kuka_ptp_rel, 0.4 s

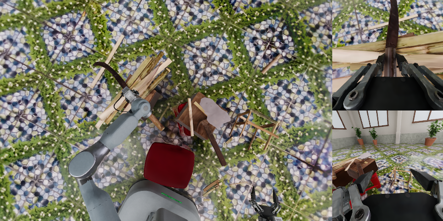R joints -100 61 70 135 41 -33 -24, 419 -316 542, 92 29 -28, 30 -95 0, 101. L joints -8 -34 61 -68 -140 -7 -69, 571 581 304, 20 55 -81, 94 -34 0, 31. Camera 509 282 1317, 6 2 -100, 44 -90 1

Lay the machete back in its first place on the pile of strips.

L: PTP_REL {A1 -2.33, A2 1.70, A3 -0.35, A4 -2.60, A5 -0.04, A6 1.03, A7 -2.59}
L: GRIP(0.0)
